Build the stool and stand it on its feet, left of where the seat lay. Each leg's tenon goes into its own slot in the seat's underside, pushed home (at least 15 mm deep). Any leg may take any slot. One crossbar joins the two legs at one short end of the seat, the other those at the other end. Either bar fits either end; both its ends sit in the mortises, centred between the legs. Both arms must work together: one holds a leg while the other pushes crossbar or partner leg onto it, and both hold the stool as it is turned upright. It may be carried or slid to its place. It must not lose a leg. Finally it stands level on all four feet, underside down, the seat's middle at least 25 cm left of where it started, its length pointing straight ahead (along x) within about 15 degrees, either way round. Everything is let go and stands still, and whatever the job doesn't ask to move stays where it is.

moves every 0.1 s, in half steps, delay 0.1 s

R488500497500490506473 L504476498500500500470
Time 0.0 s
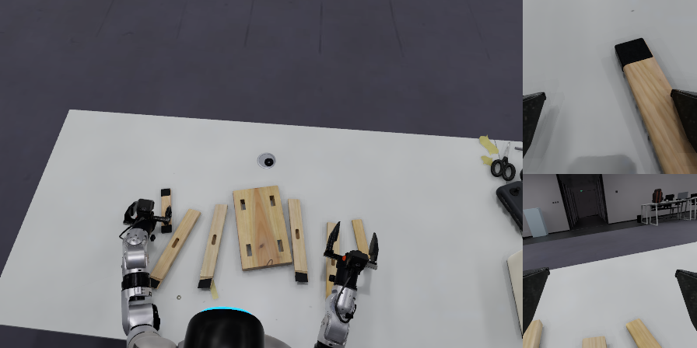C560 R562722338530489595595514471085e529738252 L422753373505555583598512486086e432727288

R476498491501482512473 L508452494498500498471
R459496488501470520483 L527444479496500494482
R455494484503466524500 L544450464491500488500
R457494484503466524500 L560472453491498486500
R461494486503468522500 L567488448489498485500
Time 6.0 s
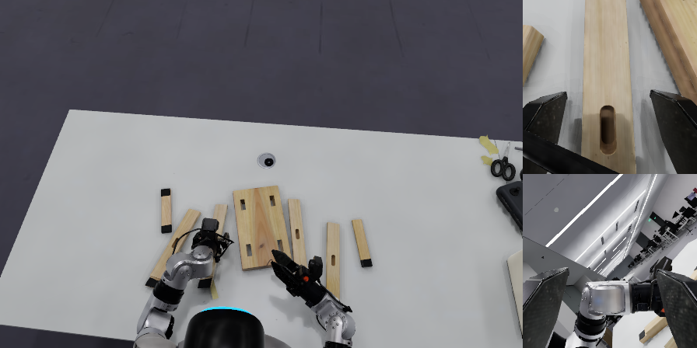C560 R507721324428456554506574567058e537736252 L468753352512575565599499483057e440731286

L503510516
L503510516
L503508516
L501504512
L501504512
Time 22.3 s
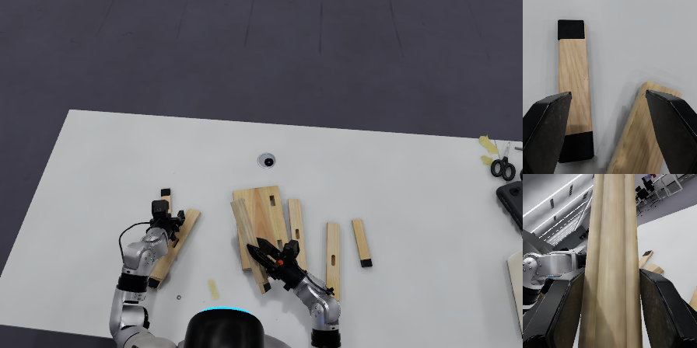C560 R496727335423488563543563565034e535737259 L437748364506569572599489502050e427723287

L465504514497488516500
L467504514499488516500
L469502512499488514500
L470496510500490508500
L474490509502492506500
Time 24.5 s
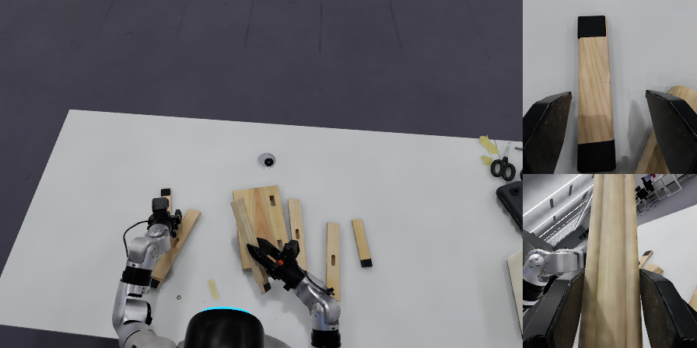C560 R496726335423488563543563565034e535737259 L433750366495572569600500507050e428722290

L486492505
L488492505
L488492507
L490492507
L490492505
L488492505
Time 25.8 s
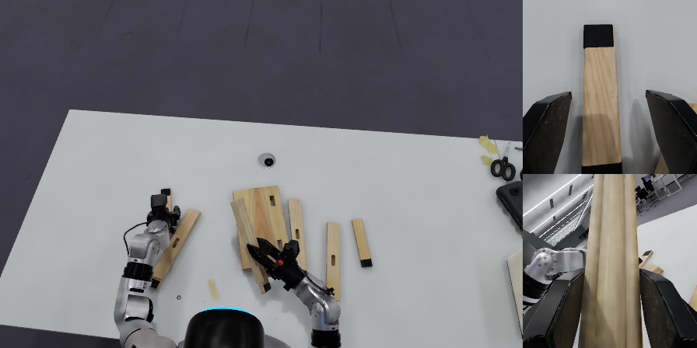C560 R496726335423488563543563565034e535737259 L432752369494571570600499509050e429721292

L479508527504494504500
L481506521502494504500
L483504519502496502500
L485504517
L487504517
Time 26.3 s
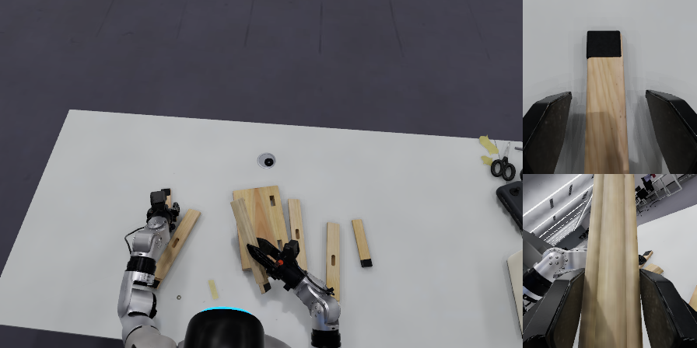C560 R496726335423488563543563565034e535737259 L430755373493571570599499510050e431720295

L487502517
L487500515504496504500
L487500515504496504500
L491496513504498502460
L488494509502498502460
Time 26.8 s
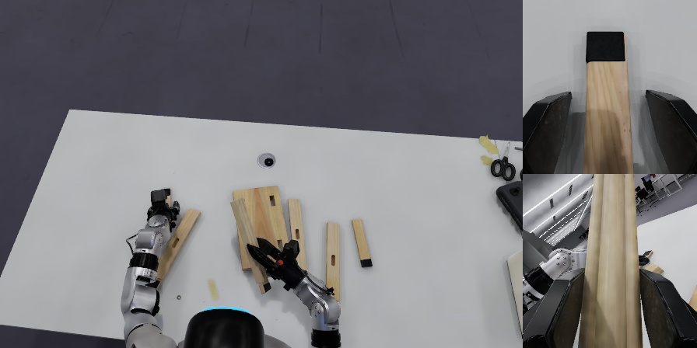C560 R496726335423488563543563565034e535737259 L430757375493571570599499511044e433719297

L490492507502498502463
L490492505502496504473
L490492505502496504473
L490492505502498502473
L490492505
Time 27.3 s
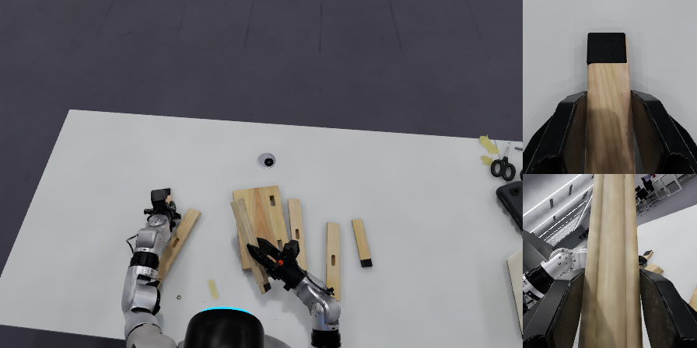C560 R496726335423488563543563565034e535737259 L430757375493571570599499511028e433718297

L490490505
L488492505
L488492505
L488492505
L488492505
L488492505
L490492505
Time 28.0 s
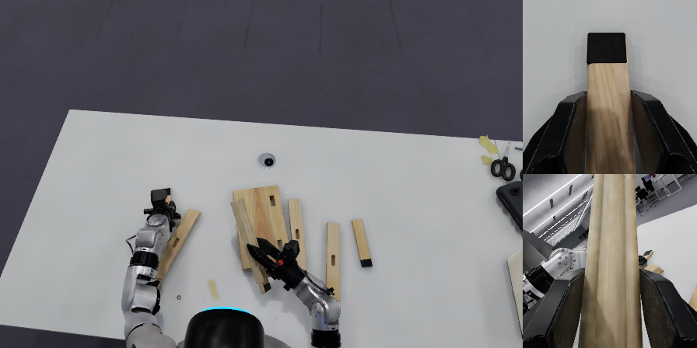C560 R496726335423488563543563565034e535737259 L430757376493571570599499510028e433718297

L492492504
L492492504
L494492502
L494494502
L494494504
L494494504
L494494502
L496494502
L496492504
L496494502
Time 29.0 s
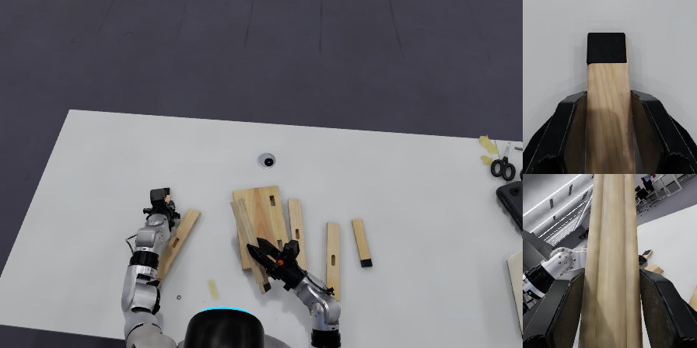C560 R496726335423488563543563565034e535737259 L429757376493571570599500511028e433718297

L494496502
L496494502
L494494502
L494494502
L496494502
L496496502
L496496502
L508470492510508501490
L517446481516516503490
L535430472524526503490
L548426469528534501490
L550442465530536500490
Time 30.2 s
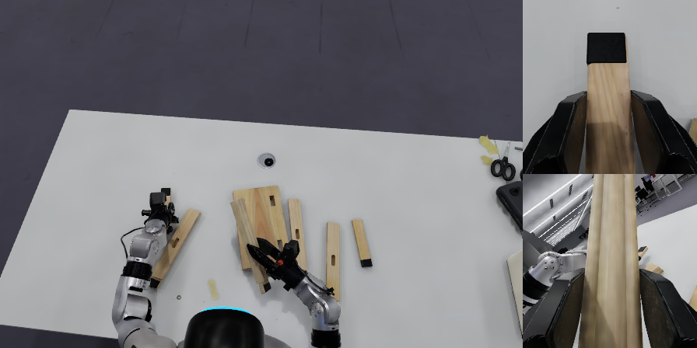C560 R496726335423488563543563565034e535737259 L432750372498565576600503500028e428721291

L550456463530538500490
L550466465532538498490
L546470466532536502490
L544470464532536502490
L542472464532536502490
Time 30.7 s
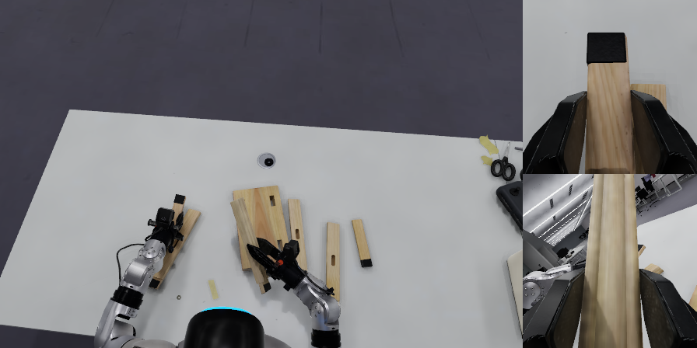C560 R496726335423488563543563565034e535737259 L442745362521549584596506473028e421723278

L540472462534536504490
L542474462534536504490
L542474460532536504490
L542476458532536504490
L540480458532536504490
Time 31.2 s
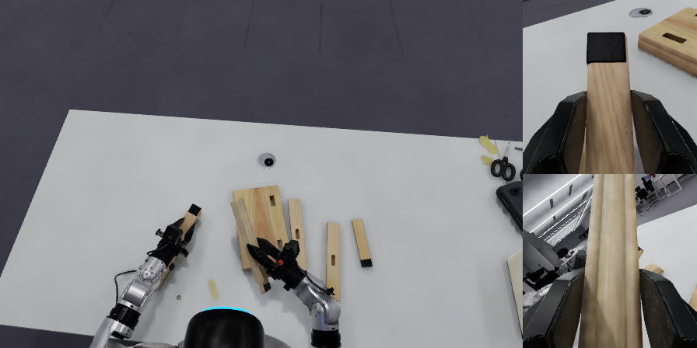C560 R496726335423488563543563565034e535737259 L452741353544532584585516450028e418724270

L538482456530536504490
L536486456528536505490
L538486454528536505490
L538488454528534503490
L537492450528534503490
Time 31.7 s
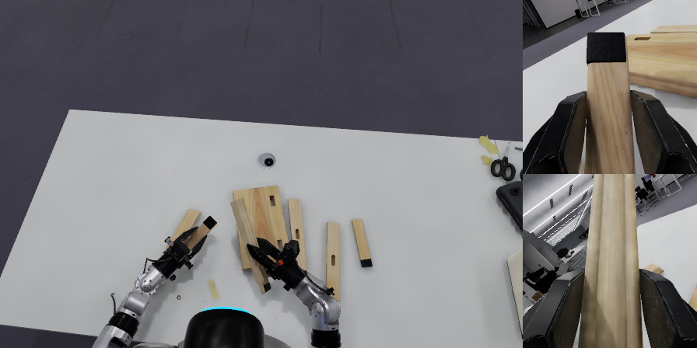C560 R496726335423488563543563565034e535737259 L462737344566516573567531433028e419724266

L535492450528534503490
L535492450526536505490
L538490456524532505490
L536488464520526503490
L527492473514516501490
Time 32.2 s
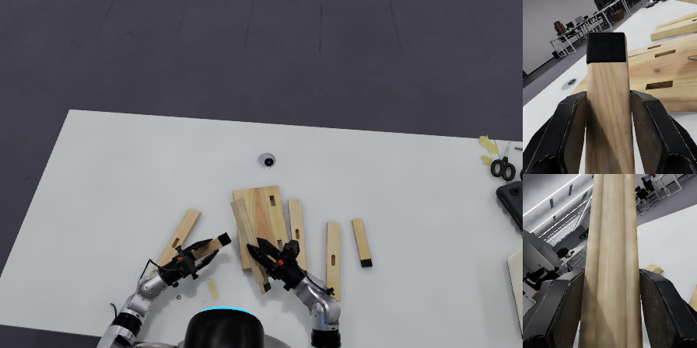C560 R496726335423488563543563565034e535737259 L471735334583506556547547425028e420726267

L521490483508508500490
L520490491
L520488493502502498490
L516490495
L512490497
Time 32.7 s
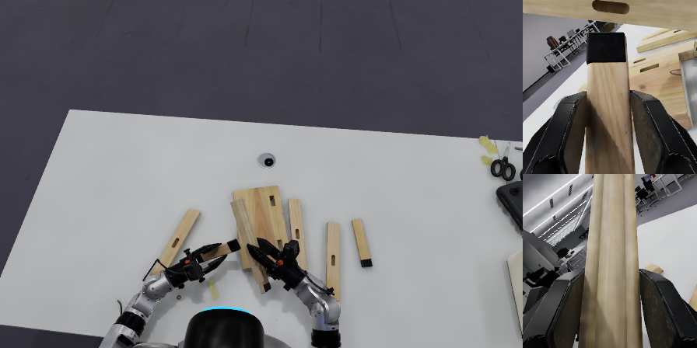C560 R496726335423488563543563565034e535737259 L477733331587504550541552425028e421727268

L512488497
L512490499
L510492499
L504496500
hold
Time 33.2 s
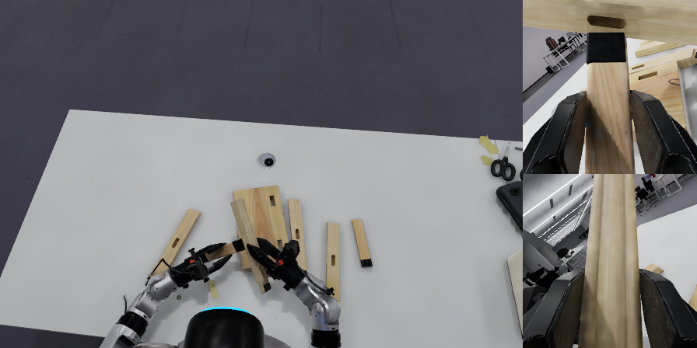C560 R496726335423488563543563565034e535737259 L480731330587504550541552425028e421727268

hold
hold
hold
hold
hold
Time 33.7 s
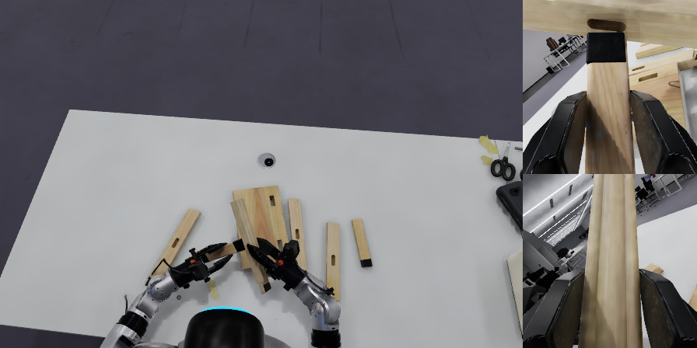C560 R496727335423488563543563565034e535737259 L480731330587503550541551425028e421727268

hold
hold
hold
hold
L504494500498502500490
L508488500496502502490
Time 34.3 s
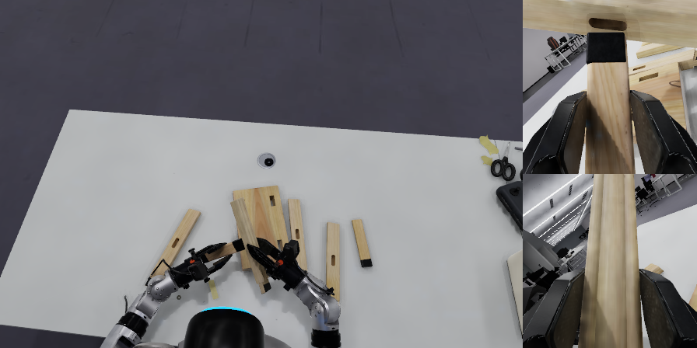C560 R496727335423488563543563565034e535737259 L480731330586503550542551425028e421727267

L510488499
L512488499
L510494497
L510498495
L510502493
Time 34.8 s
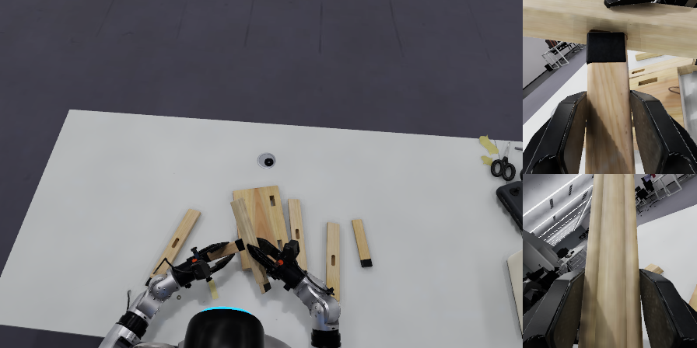C560 R496726335423488563543563565034e535737259 L481729330586505550541550424028e421726267

L509502489
L511500489
L512498491
L514494495
L516492495
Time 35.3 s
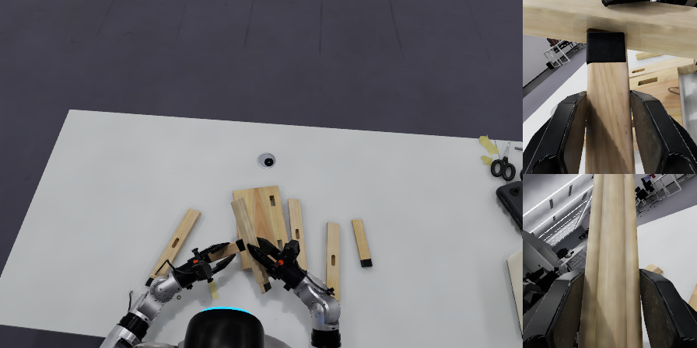C560 R496726335423488563543563565034e535737259 L482729330586505552542550424028e421726267

L518488497
L516488499
L514488499
L510490499
R496508498498498498490 L512482497504504496490
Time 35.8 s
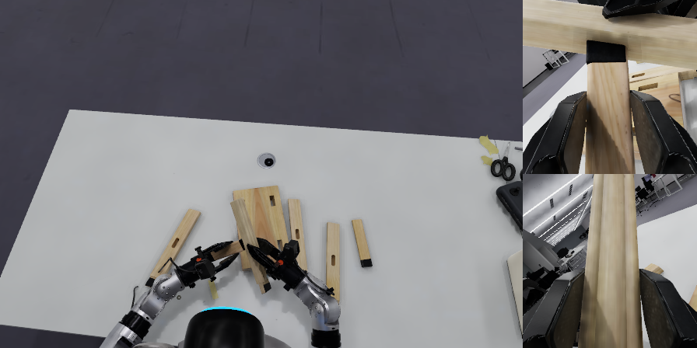C560 R496726335423488563543563565034e535737259 L484728330586505551542550424028e421726268

R492514494496496498490 L516474495508506494490
R492518494494496496490 L516470495508508492490
R492522492492496496490 L516468493510508491490
R492522492492496496490 L514472493508508492490
R492520492492496496490 L514472493508506492490
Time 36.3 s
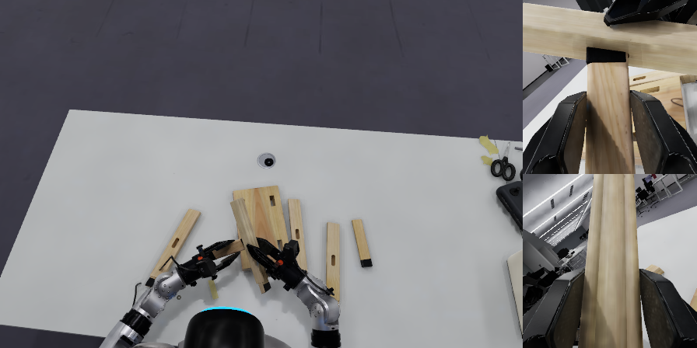C560 R496726335423487563543562565034e535737259 L485727331586505550541551424028e421727269

R492520494492496496490 L512472493508506492490
R492518494492496496490 L512472493508506492490
R496514496494496496490 L510478493506504492490
R498510498496498498490 L506484494504504494490
R500506500498500498490 L504490496502502496490
R502504500 L504490496
R502502502500500500490 L502496498500502498490
